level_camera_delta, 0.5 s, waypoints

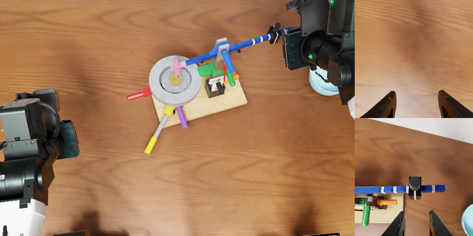R 222 604 384, -20 71 67, 95 -1 30, 19. L -246 697 219, -7 82 57, 99 0 13, 37. Camera 898, 0 94 33, 100 0 0

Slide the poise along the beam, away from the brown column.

R498501501500500501501 L500501500500501500499
